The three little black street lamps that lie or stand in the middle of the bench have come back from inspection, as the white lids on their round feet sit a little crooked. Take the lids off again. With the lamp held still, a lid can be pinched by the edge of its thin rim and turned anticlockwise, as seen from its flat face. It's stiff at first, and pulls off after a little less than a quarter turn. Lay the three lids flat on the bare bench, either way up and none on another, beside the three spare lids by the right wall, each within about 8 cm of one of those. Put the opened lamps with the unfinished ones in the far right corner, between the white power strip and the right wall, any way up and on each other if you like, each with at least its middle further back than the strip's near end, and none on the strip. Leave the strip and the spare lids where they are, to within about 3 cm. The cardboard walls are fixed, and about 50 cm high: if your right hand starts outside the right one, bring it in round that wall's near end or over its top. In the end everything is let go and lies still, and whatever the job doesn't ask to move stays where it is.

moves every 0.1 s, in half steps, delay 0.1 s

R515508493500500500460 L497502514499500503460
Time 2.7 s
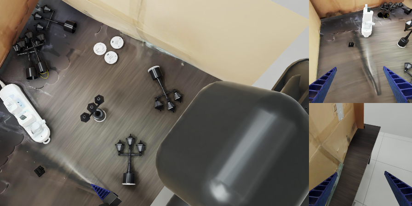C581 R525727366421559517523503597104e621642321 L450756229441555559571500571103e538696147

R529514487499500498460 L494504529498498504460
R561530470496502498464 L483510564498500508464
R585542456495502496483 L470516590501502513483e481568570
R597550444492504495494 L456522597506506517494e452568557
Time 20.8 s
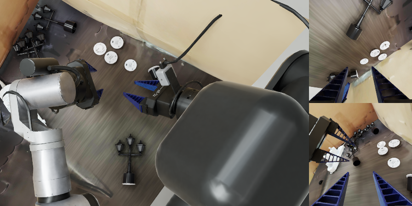C581 R485758301414536536550550570054e608708270 L463758309521593530463479591052e457697223

R602518457519482489500 L553500517492444491500
R606522459521482485500 L554502516494444490500
R604524463520484483500 L557504513497444490500e519520493
R603524466521484485500 L558508512499444491500e518520491
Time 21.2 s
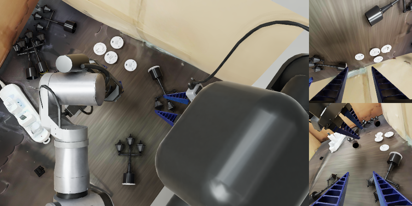C581 R506761291412538529542535584054e619693255 L473758312514594531426490566052e463702224

R592526470520486486500 L556512511502444492500
R582526477517490485500 L562514509504444491500
R553516484511492491500e507470489 L565518507505442490500
R536512490506496494500e514482508 L567520506507442489500e541528491
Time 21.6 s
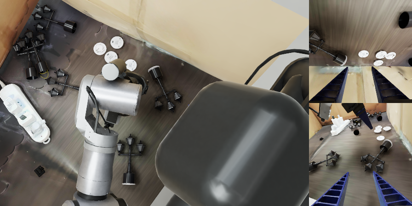C581 R522764285413542525536519591054e618681240 L484761313505593535404495526052e470708222

R517506494 L566522505509444488500e536522490
R507504496e504496502 L536510506509472495500e514510496
L542512503508474493500
Re503500505 L520506506507476496500e509504499
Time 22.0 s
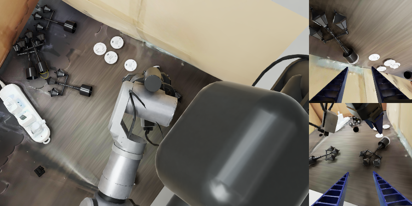C581 R526765284413543525535517592054e620679241 L494765314498592540400501492052e477712221

L537508503507482491500
Re504500507 L509502507506486499500e492496502
L527508502506484494500e500498504
L518506506507482496500
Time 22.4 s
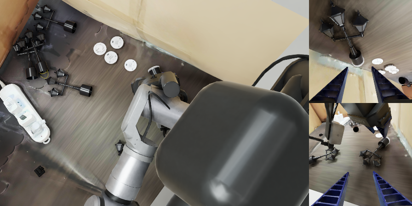C581 R526765284413543525535517592054e620679242 L499768314495591542403505477052e479713221

Re503500505 L515504502503494498500e497496507
L509502504503494498500
L501500506
L505498504
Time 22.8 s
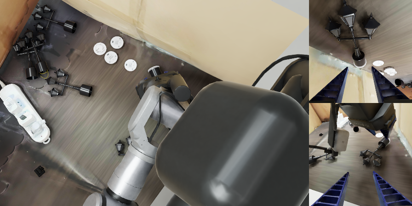C581 R526765284413543525535517592054e621679243 L502769314493590544405507470052e479712222

L500498504
L500498504
L500498504
L500498504
L500498504
hold
